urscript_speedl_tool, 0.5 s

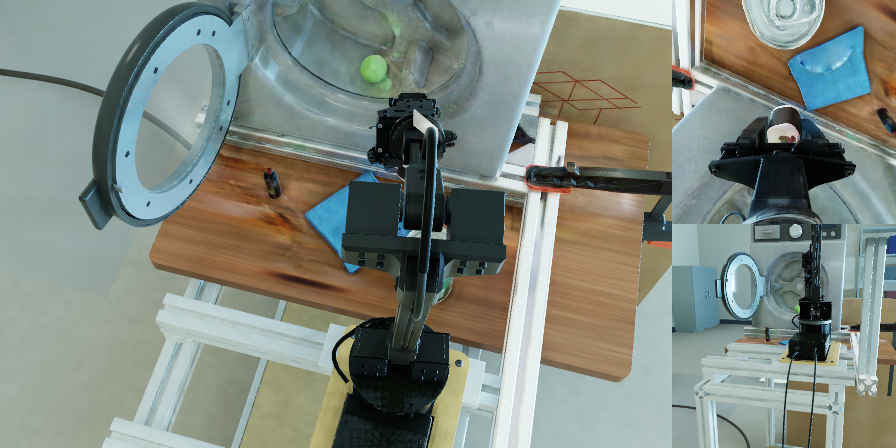R 83 735 519, 8 93 37, -98 15 -16, 32. Camera 864, 0 86 50, 100 1 0

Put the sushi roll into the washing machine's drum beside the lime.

speedl(in_tool([-0.113, 0.067, -0.018, -0.13, -0.20, -0.67]), a=5)
rq_move(141)
